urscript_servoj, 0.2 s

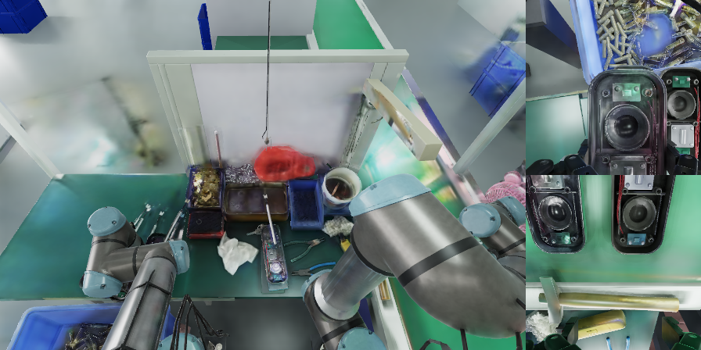R joints 21 -85 116 -93 -80 -162, 289 -462 123, 0 50 -87, -100 0 0, 88. L joints 99 -108 143 -124 -90 18, 264 385 95, -1 0 -100, 15 99 -1, 74. Camera -64 24 980, 63 -1 -78, -2 -100 0
servoj([0.3604, -1.4810, 2.0255, -1.6225, -1.3915, -2.8249]) # right
rq_move(0) # right
servoj([1.7275, -1.8887, 2.4914, -2.1667, -1.5731, 0.3068]) # left
rq_move(40) # left

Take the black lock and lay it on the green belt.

servoj([0.5052, -1.6459, 2.2073, -1.6585, -1.3208, -2.6956]) # right
rq_move(1) # right
servoj([1.4615, -2.0644, 2.4412, -1.9495, -1.5730, 0.3243]) # left
rq_move(108) # left
